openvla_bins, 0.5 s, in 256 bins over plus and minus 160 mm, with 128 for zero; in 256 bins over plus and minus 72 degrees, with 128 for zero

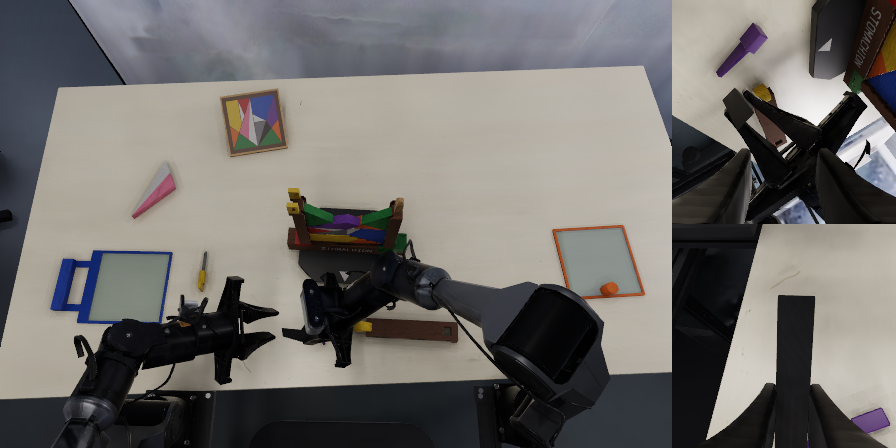R -45 194 822, -60 55 58, -17 -80 58, 15. L -112 162 754, 73 2 69, 15 -98 -13, 33. Camera 907, -1 -37 -93

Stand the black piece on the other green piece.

144 58 87 140 135 133 0 116 117 114 181 114 156 85
